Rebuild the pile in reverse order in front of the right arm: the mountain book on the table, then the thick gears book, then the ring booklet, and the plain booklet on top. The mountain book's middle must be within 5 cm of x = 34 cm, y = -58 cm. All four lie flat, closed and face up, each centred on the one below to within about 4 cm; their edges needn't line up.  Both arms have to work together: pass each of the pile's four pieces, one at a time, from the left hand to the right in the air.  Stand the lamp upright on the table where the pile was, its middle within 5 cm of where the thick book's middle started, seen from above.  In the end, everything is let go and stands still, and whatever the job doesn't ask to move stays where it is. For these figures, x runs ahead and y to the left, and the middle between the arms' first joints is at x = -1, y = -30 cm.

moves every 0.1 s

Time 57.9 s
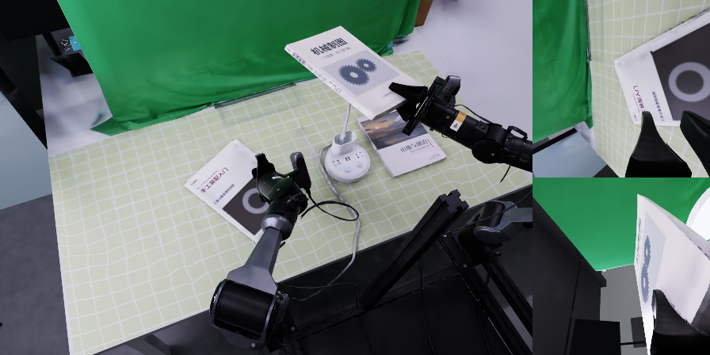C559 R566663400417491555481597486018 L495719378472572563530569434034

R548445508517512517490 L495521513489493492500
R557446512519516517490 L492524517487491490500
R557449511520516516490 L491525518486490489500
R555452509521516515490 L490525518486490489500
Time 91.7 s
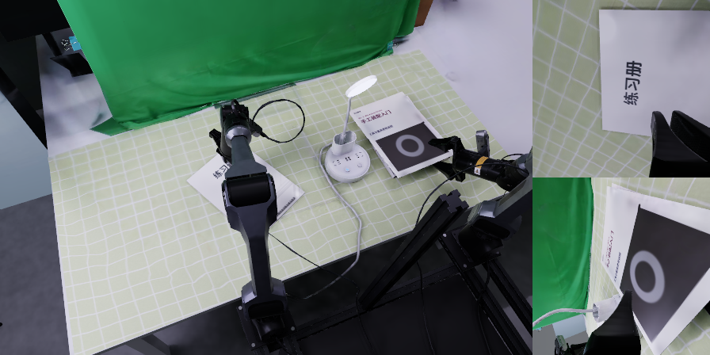C559 R622744415445551566537586465076 L474741402487599508576515437013

R504498489499500501500
R504497489
R501497489499500501500
R500496490
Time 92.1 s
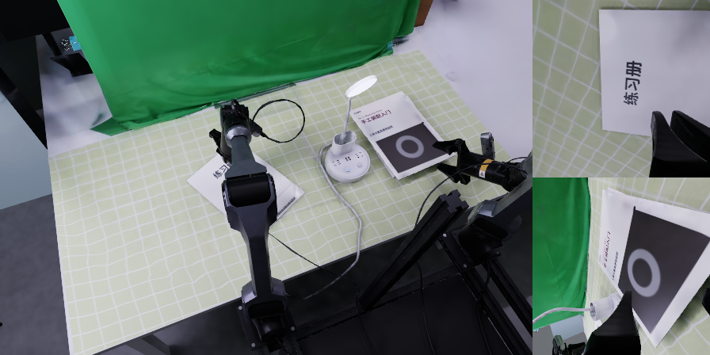C559 R624744413446552566538585464076 L474741402487599508576515437013

R501498490
R501498490
R498498492
R496498495
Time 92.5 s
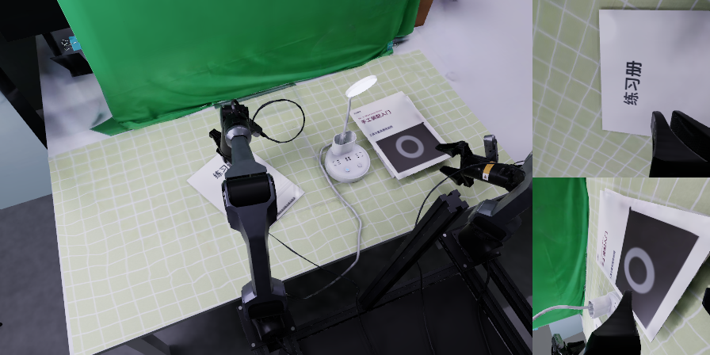C559 R626744411446553565538585463076 L474741402487599508576515437013

R495498496
R496497497
R496497497
R496497497
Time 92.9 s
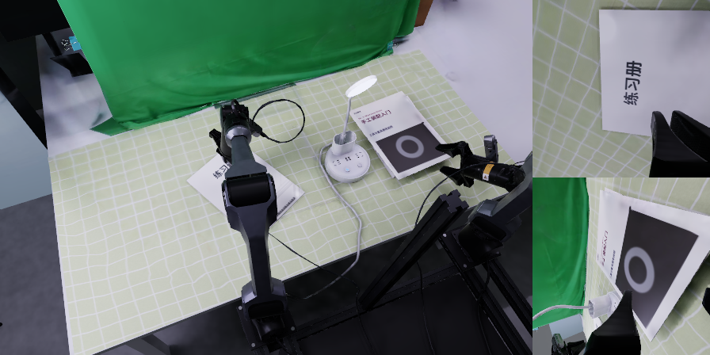C559 R626744411446553565538585463076 L474741402487599508576515437013

R496498498
R496498498
R496498498
R495498497
R495498497
R495498497
R495498497
R495498497 L489502510
R496498498 L479503521
R498498499 L471505527500501500500
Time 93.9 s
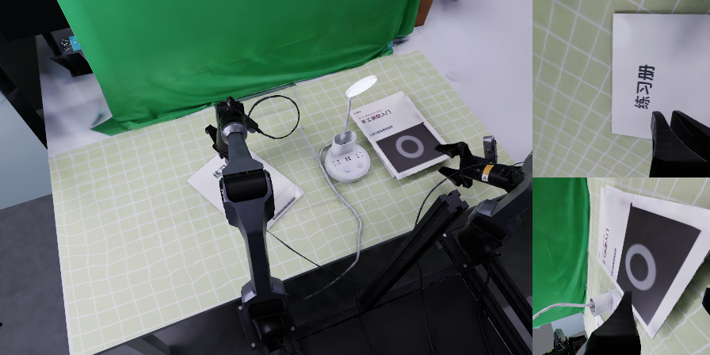C559 R625744410445552565537585464076 L471741406487599510576516437013

L478504518
L478505518501501500500
L476507521502501500500
L473508526503502501500
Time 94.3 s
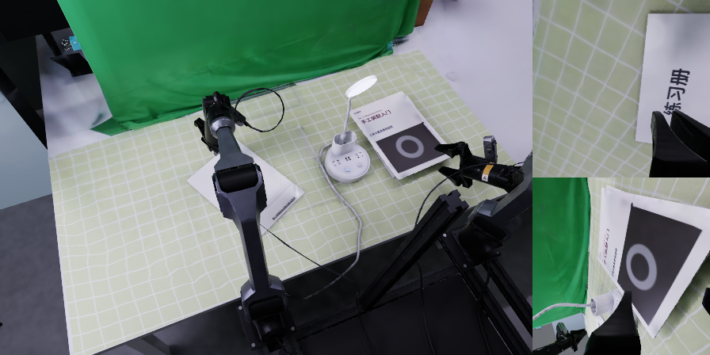C559 R625744410445552566537586464076 L461744415487598512575518436013

L480507518
L480511517502501501500
L478515520503501501500
L475519525503502501500
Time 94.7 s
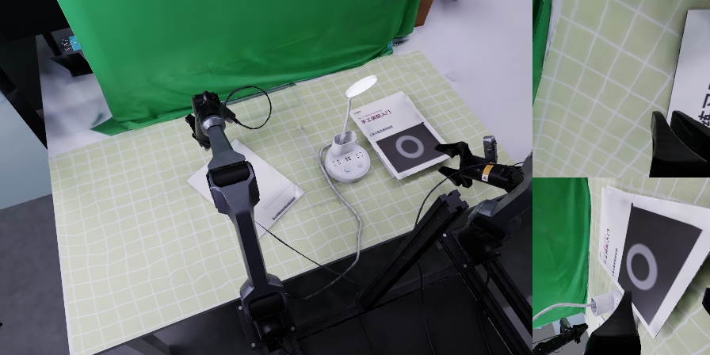C559 R625744410445551566537586464076 L454747421486598514574520436013

L483513517
L489521510499501500500
L493529506497501499500
L497525504497501499500
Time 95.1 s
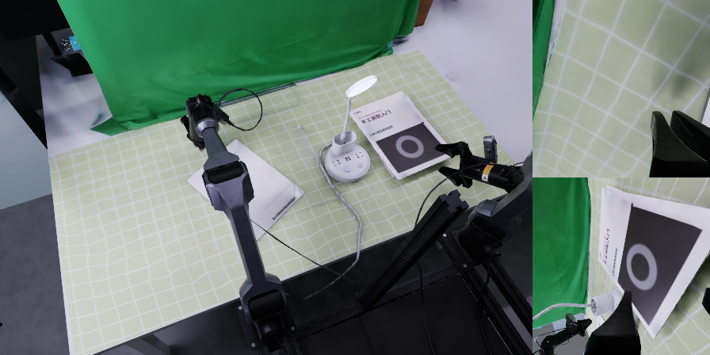C559 R625744410445551566537586464076 L448756426486598514573520435013

L502521499496501498500
L505515495496500498500
L507512494497500499500
L508513492497499499500
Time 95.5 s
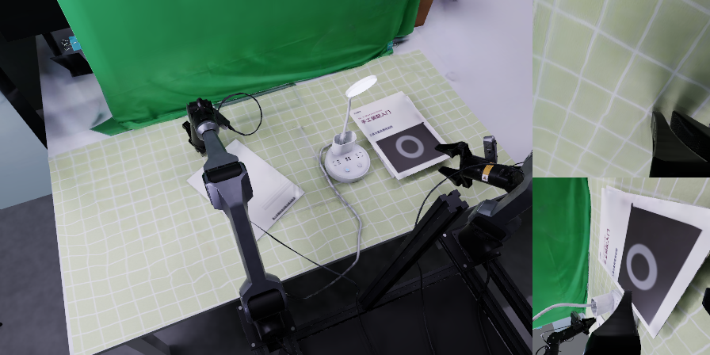C559 R625744410445551566537586464076 L449761425487599511573517434013

L511512490496500497500
L515511488494500496500
L520511483493500495500
L525511479492500494500
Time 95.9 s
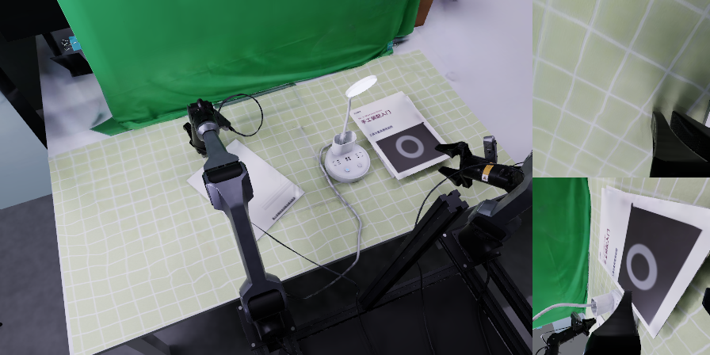C559 R625744410445551566537586464076 L451761423489599511573515434013

L532511474491500492500
L536511471490500491500
L541511467491500493500
L544510465492501494500
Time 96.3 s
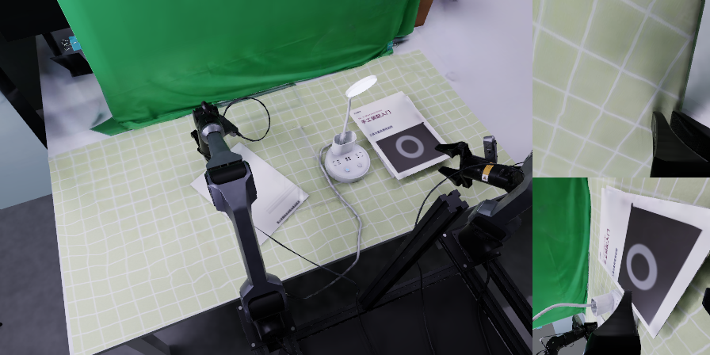C559 R625744410445551566537586464076 L459761416495600505574507433012

L539509470494501496500
L539509471496501497500
L540509469497500498500
L536508472497500498500
